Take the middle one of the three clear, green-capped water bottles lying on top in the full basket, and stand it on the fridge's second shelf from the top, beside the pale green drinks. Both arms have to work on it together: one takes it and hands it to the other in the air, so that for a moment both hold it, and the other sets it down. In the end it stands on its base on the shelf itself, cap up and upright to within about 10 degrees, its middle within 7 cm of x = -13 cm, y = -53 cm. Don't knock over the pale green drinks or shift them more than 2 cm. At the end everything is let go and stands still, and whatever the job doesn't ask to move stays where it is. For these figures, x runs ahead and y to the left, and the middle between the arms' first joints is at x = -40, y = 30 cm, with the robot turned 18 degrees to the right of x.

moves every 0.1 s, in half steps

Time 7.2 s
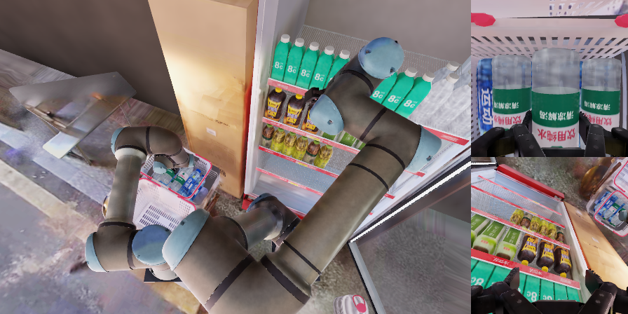C558 R568652396500588548400500499087 L396875459500600499414500550060

L505342507
L508342506
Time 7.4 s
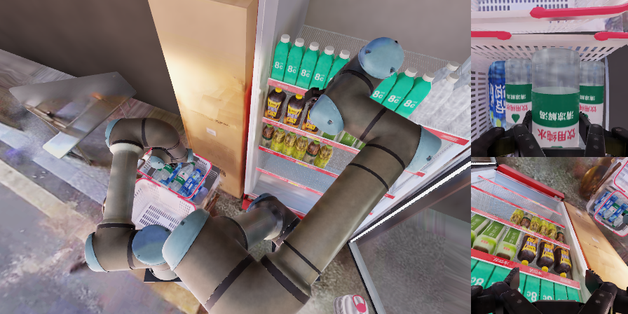C558 R568652396500588548400500499087 L396865459500600500414500550060

L532348498502502494490
L552356490503502490490
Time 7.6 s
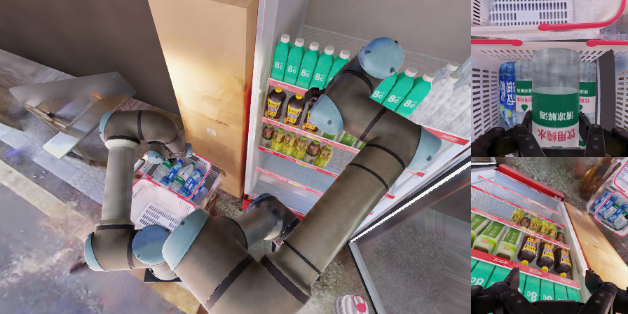C558 R568652396500588548400500499087 L399848458501600500414501551060

L589380479505502484490
L607398473508502481490
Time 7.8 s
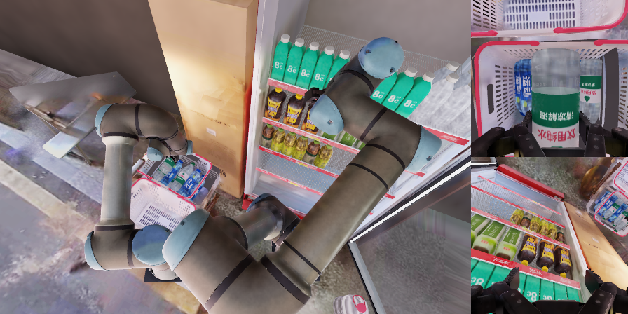C558 R568652396500588548400500499087 L407838456507600501414505551060

R499512502 L627422466509504476490
R499524504500500503500 L631430464507504475490
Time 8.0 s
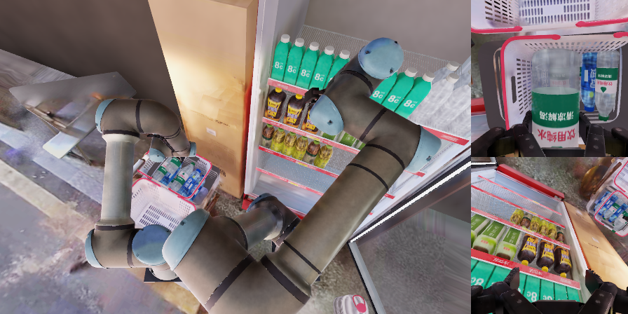C558 R568653396500588548400500499087 L419831452514599503415510552060

R498546506499498507500 L637438464507504475490
R498558509500498510500 L637438464507502475490
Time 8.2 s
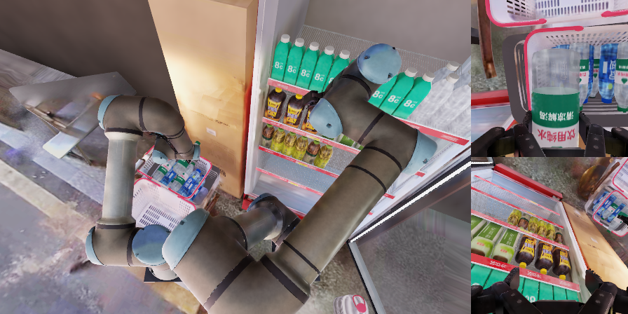C558 R568657397497588548400498498087 L431826449522598505417516554060

R498584512500496513500 L637438464510504475490
R497598516499496514500 L638438462509504476490
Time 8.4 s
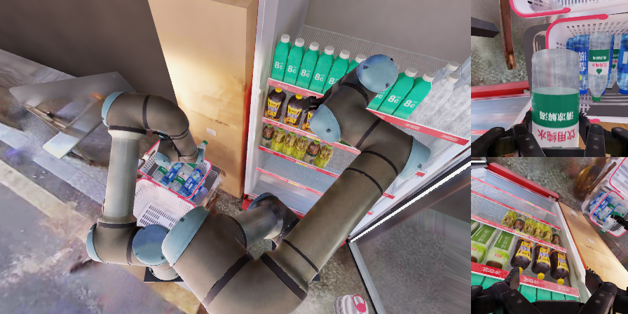C558 R567662398495588548400495498087 L440822446527596506418520554060

R496612517497496516500 L638438462509504476490
R496612517497496516500 L638438462507502475490
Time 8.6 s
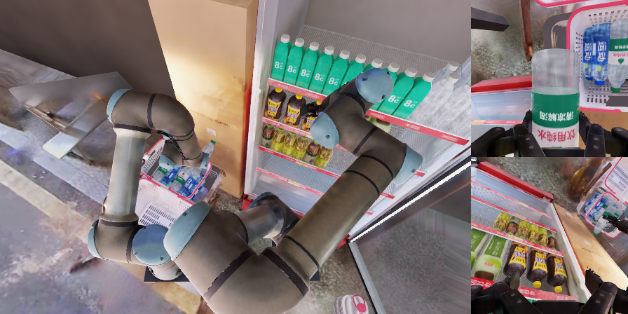C558 R567674399488588547401489496087 L456816441536593509421525556060

R497616516500496516500 L637438461509502473490
R497616516500496516500 L638438459509504473490
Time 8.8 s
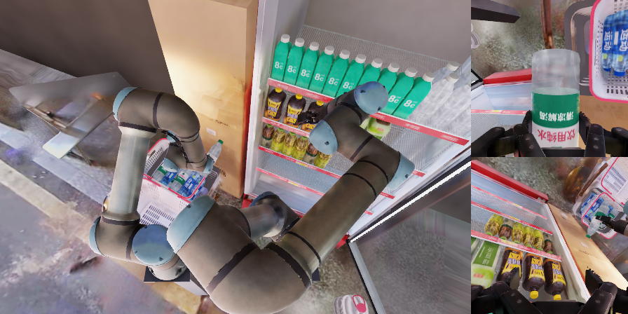C558 R567685401483587547401484495087 L468811437544589511424530557060

R496616517499496517500 L638438459507504475490
R496614517499496517500 L638440462507504475490
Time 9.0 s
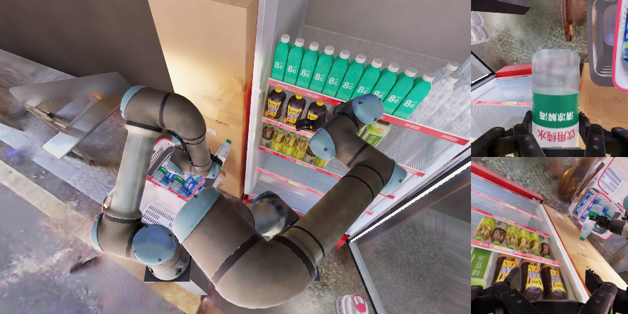C558 R566695403478586546402479493087 L480806434551585512427535559060

R496614517499496517500 L638438462507504475490
R496616517499496517500 L638438459510504475490
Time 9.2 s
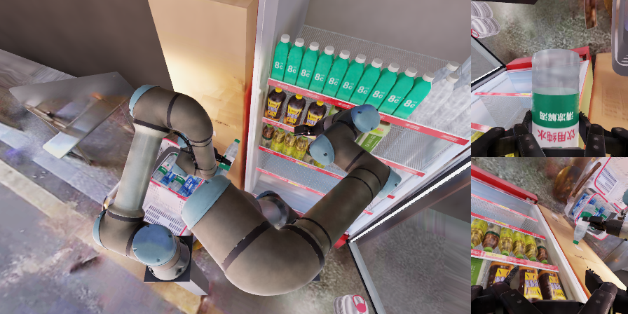C558 R566705404473585546404474492087 L493801430557581513431539561060

R496616517499496517500 L638440457507504475490
R497616516499496517500 L638442457507504475490
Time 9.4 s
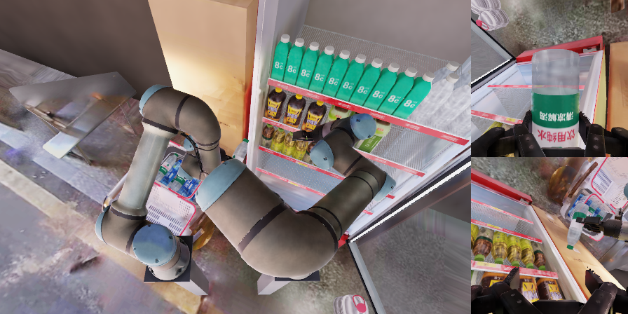C558 R566713405469584545405470491087 L502796428562577515434541562060

R496614515499496517500 L635444457507504475490
R496616515499496517500 L636444455507504475490
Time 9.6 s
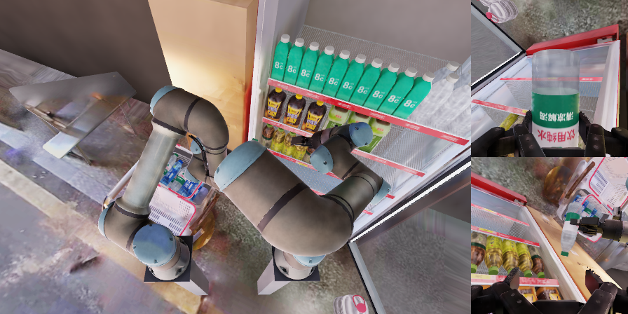C558 R565726407463582545407464490087 L517790423569570516439546565060

R496608515499496514500 L636442455507502475490
R496604515499496514500 L636442455507504475490
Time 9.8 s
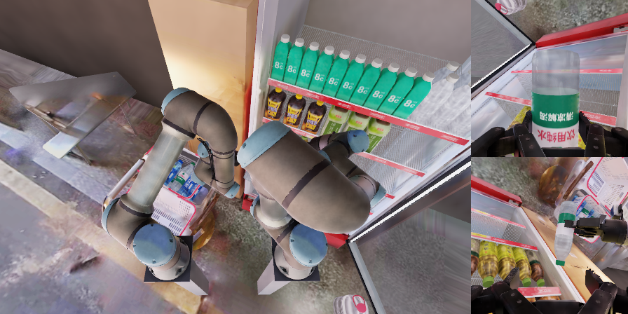C558 R565736409459580544409460489087 L529785419575565516443549566060

R497582513498498512500 L628444459506504477490
R495568509500498510500 L621448464505504478490
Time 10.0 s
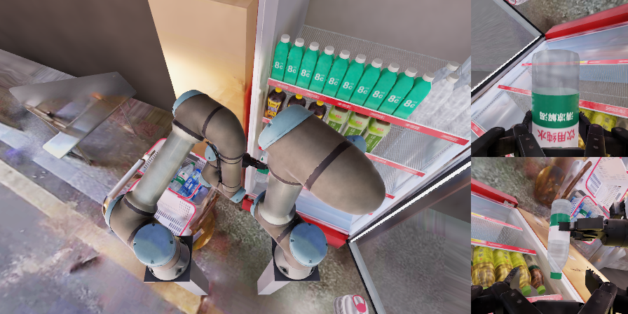C558 R565743410456579543411456488087 L541780415579559516448552568060

R498540506501500506500 L591462473504502483490
R497528503501498506500 L565472480504500488490
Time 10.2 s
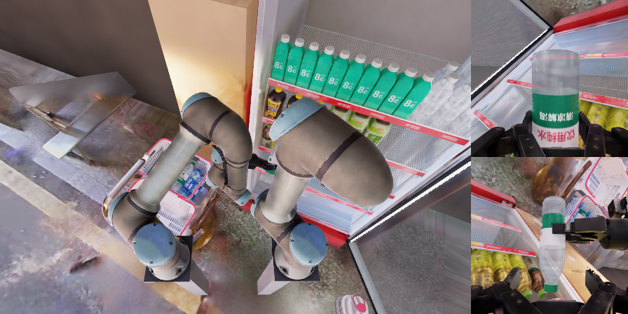C558 R564747410454578543412455488087 L549777413582554517451554569060

R500516503 L534484489503500493490
R500516503 L526486493
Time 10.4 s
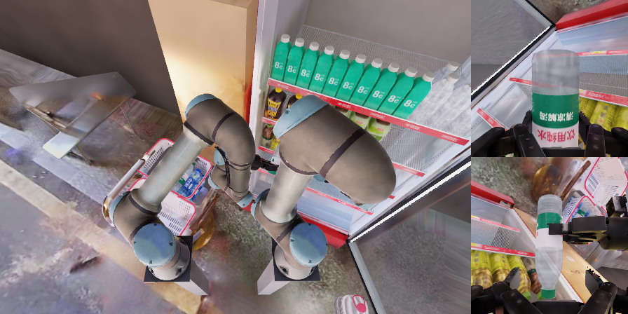C558 R564749410453577543412454488087 L552776412583553517452554569060

R502510501 L521488496
R500506500 L521490494501502496490
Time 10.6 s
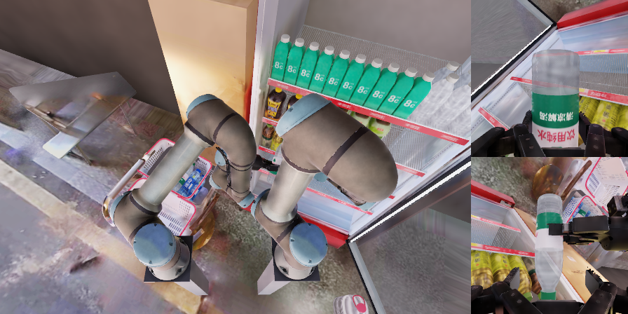C558 R565749411453577543412454488087 L554776411583552517452554569060

L515490497
L508490499
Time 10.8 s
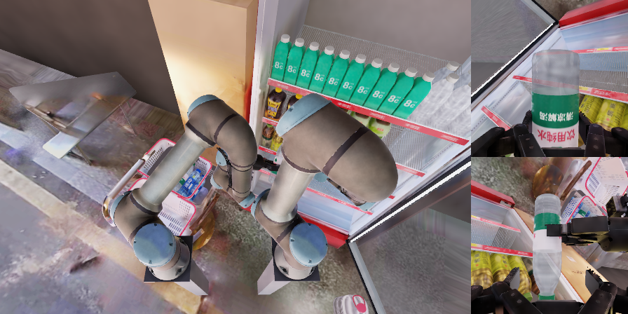C558 R565750411453577543412454488087 L555775411584551517453555570060

hold
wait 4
R494518511
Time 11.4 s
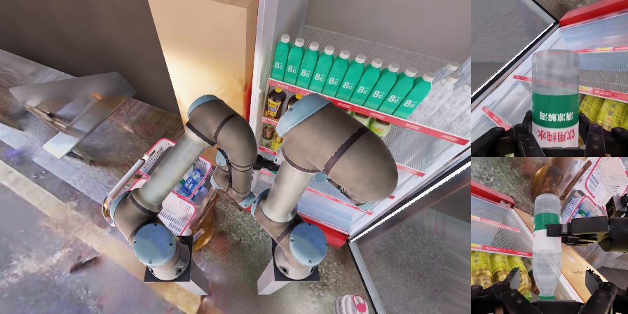C558 R564750411453577543412454488087 L555775411585551517453555570060

R487536520499502502500
R475558531
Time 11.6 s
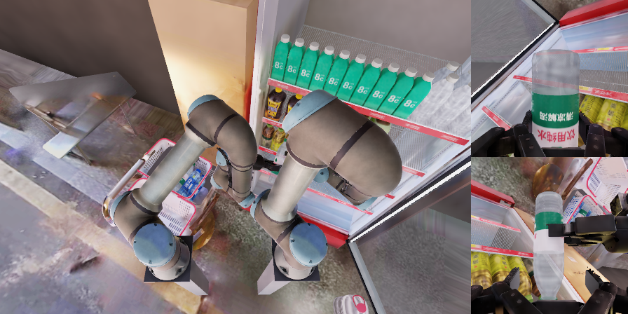C558 R563754413453577543412453488087 L555775411585551517453555570060

R472564534
R471562533
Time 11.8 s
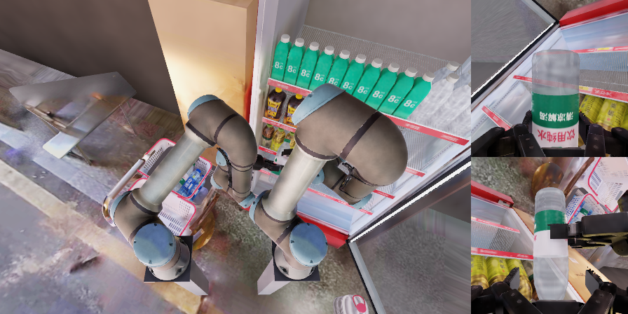C558 R561760416453577543412453489087 L555775411585551517453555570060

R471554530
R471544526
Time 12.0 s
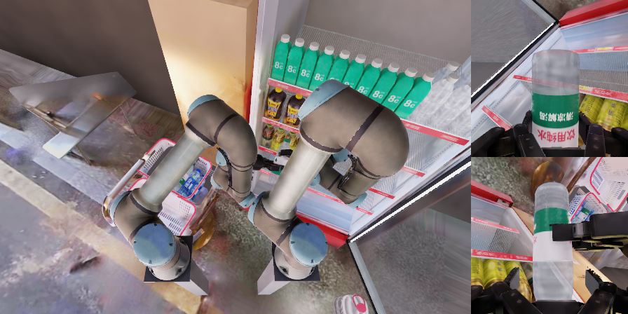C558 R558764418453577543412453489087 L555774411585551517453555570060

R474540523
R483526517
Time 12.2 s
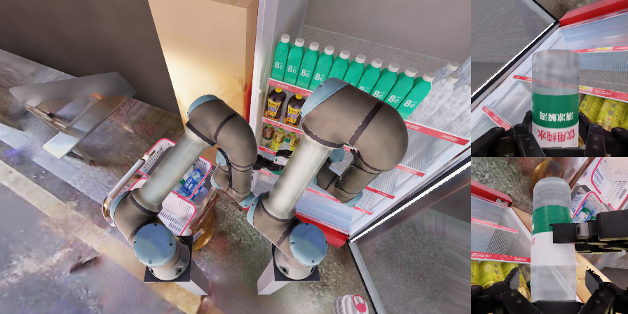C558 R556768420453577543413453489087 L555774411585551517454555570060

R488518511
R495506506500500500460
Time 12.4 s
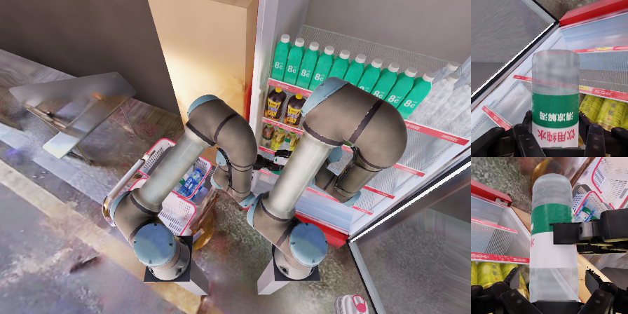C558 R555769421453577543413453489087 L555774411585551517454555570060

R497504503500500500460
R500500503500500500460
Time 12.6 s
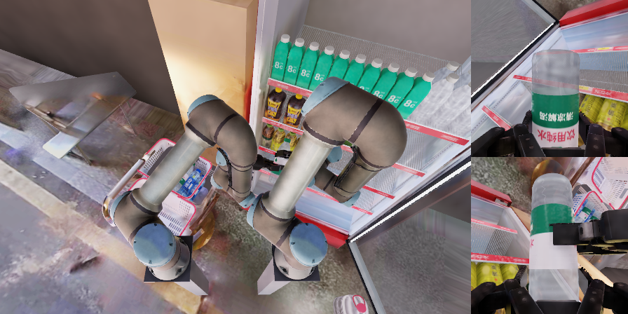C558 R555769421453577543413453489065 L555774411585551517453555570060

R500500503500500500460
R500500503500500500460
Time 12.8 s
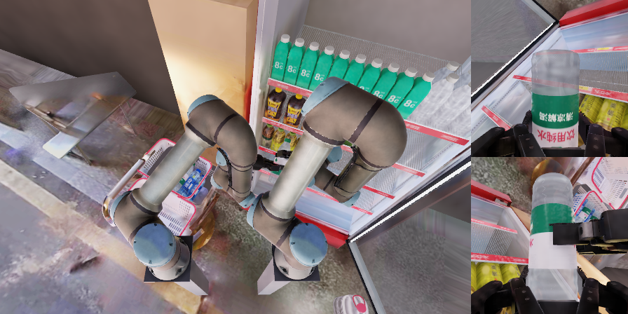C558 R555769421453577543413453489060 L555774411585551517453555570060

R499500502500500500460
R499500502500500500460
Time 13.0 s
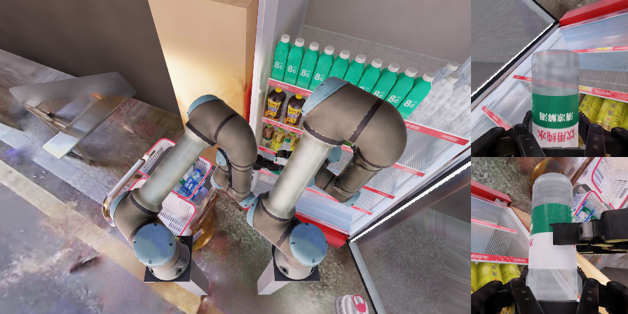C558 R555769421453577543413453489060 L555774411584551517453555570059

hold
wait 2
L498500499500500500528
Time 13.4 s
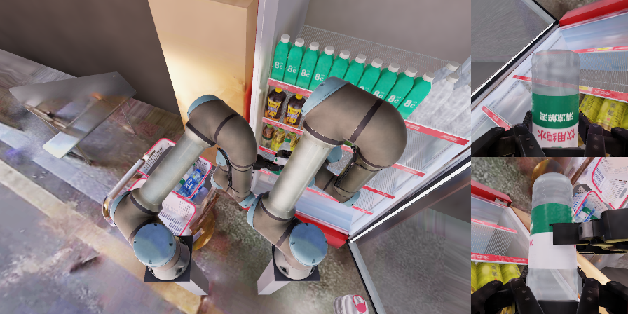C558 R555769421453577543413453489060 L555774411585551517453555570059

L498498499500500500528
L498498499500500500528
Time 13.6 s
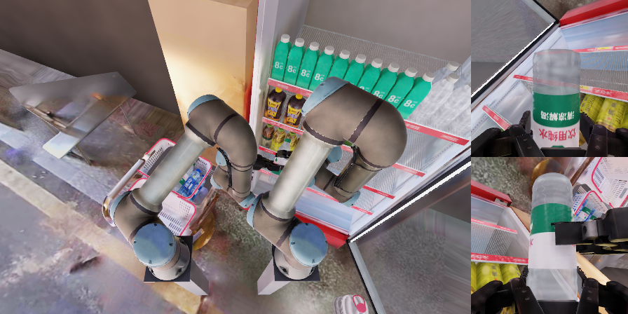C558 R555769421453577543413453489060 L555774411585550517454555570072

L498502499500500500521
R525514504 L478492495499500502509
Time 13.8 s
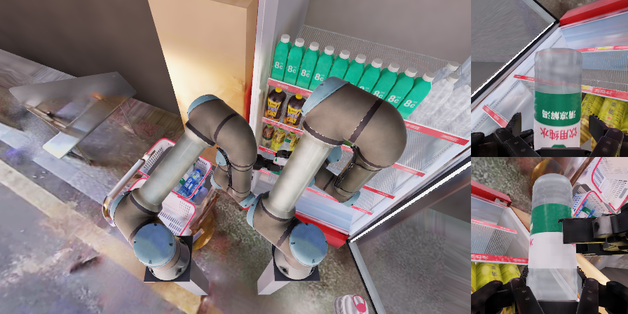C558 R555770421453577543413453489060 L555774411585550517454555570087

R549526509 L458480492
R581516501508506493490 L430462488
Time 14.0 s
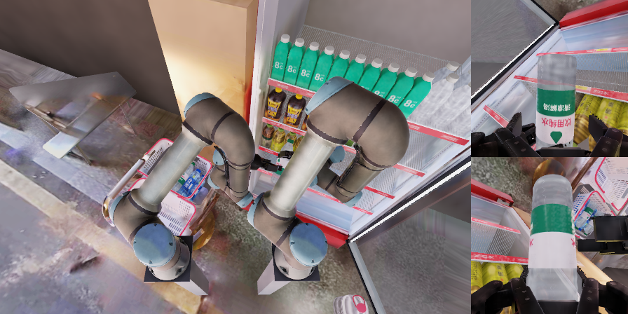C558 R560772422453577543412453489060 L550772410584551517453555569087

R593492490516514490490 L420452484
R609460473528524481490 L413448484
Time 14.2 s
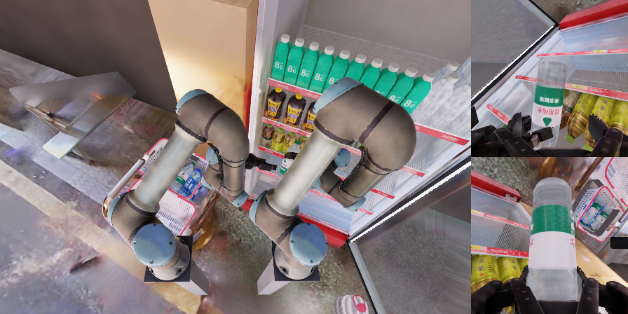C558 R569771421459576550410457491060 L543767408584551516453555569087

R617442466533528478490 L417450485
R621432459537530476490 L436462490
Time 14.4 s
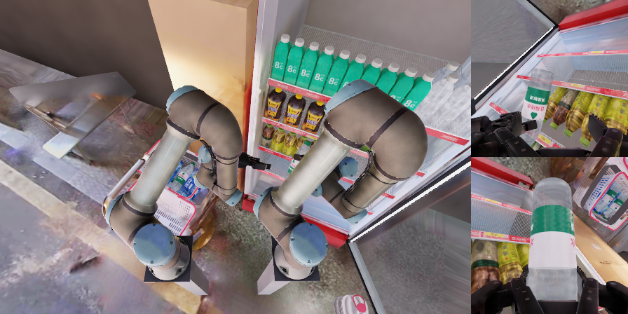C558 R579766417469573561407465495060 L536763407584551517453555570087

R621432459537530476490 L455472492
R619432457537532476490 L480488497
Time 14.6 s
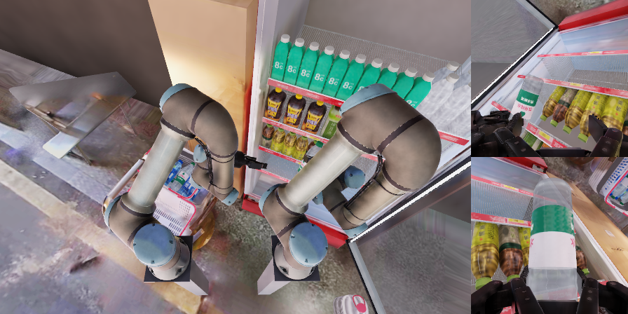C558 R590759414481567572404472500060 L533761406585551517453555570087

R616432458536532475490 L490496500
R619432457536532478490
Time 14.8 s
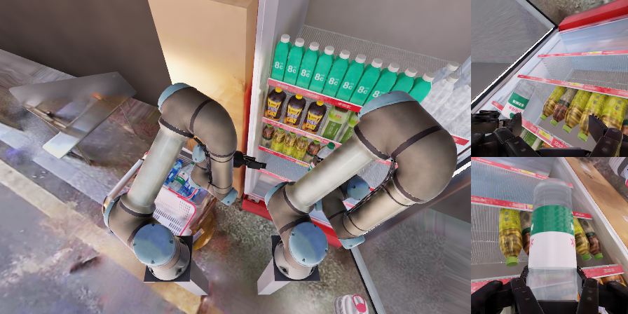C558 R601753410494559581402479507060 L532760406585551517453555570087

R619432457536530478490
R620432456536530478490
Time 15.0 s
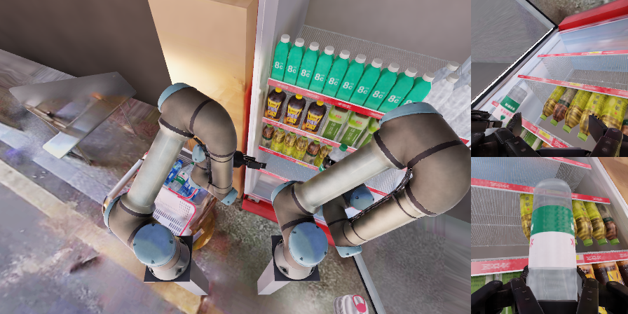C558 R609748407502552585402483513060 L532760406585551517453555570087

R618432456536530475490
R616432455537532476490
